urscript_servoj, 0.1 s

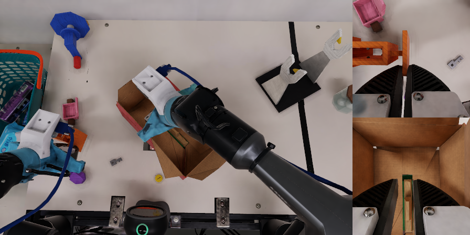R joints 45 95 -74 1 48 2, 290 16 128, 30 32 -90, 71 -71 -2, 18. L joints -14 57 -35 -1 54 4, 198 242 91, 32 -10 -94, -27 -96 1, 4. Camera 110 -32 700, 27 1 -96, 1 -100 -1
servoj([0.7852, 1.6645, -1.2987, 0.0132, 0.8368, 0.0264]) # right
rq_move(206) # right
servoj([-0.2375, 0.9920, -0.6097, -0.0262, 0.9339, 0.0682]) # left
rq_move(243) # left

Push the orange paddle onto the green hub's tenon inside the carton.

servoj([0.7856, 1.6674, -1.3183, 0.0080, 0.8383, 0.0374]) # right
rq_move(207) # right
servoj([-0.2375, 0.9920, -0.6097, -0.0262, 0.9339, 0.0666]) # left
rq_move(255) # left
